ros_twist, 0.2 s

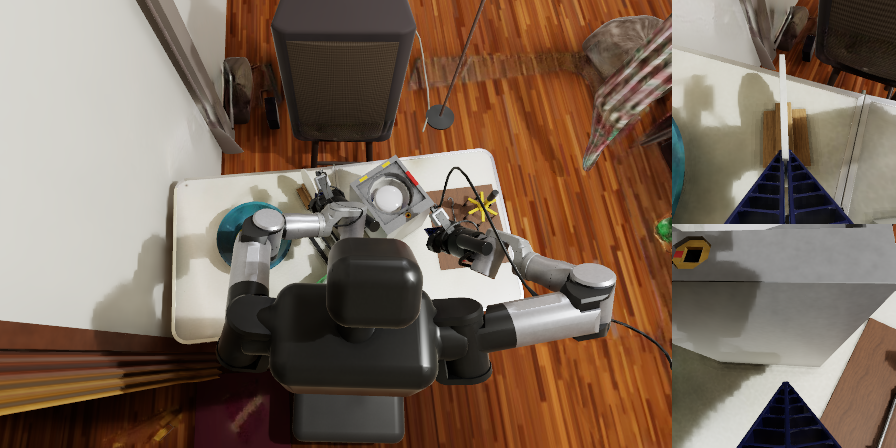R 343 -248 168, 49 45 -75, 65 -76 -4, 0. L 478 111 130, 63 43 -64, 49 -87 -10, 5. Camera -45 28 1403, 31 1 -95, 2 -100 -1

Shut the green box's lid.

right_twist: {linear: {x: -0.063, y: 0.079, z: -0.007}, angular: {x: 0.13, y: -0.18, z: 0.29}}
right_gripper: {position: 0.000}
left_twist: {linear: {x: 0.002, y: 0.000, z: 0.026}, angular: {x: -0.01, y: 0.02, z: 0.00}}
left_gripper: {position: 0.000}
